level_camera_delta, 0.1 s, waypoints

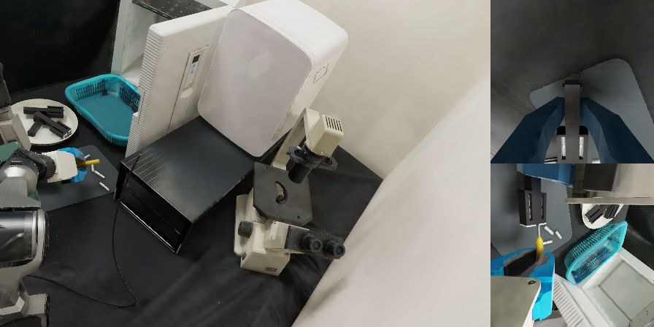R -175 797 673, 12 71 70, -43 -60 68, 11. L -302 835 628, 28 93 -23, -20 29 94, 15. Camera 879, 25 67 70, 94 -35 0

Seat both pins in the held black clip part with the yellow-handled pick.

R504499501500498502496 L502499501501499499495
